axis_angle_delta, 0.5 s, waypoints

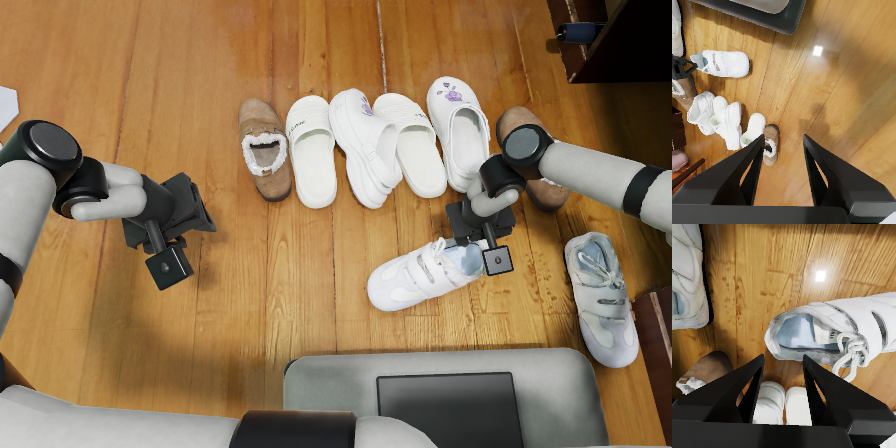R 397 -113 113, -11 -19 -98, -13 98 -18, 47. L 357 348 294, 0 -33 -94, -32 89 -31, 48. Camera 75 167 977, 39 -3 -92, -5 -100 1

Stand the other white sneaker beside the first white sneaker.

right position: 0.9 0.7 0.8; rotation: 0.09 -0.18 -0.98 33.5; gripper: 4.4
left position: 0.0 0.0 0.0; rotation: 0.55 -0.58 0.60 0.1; gripper: 4.8
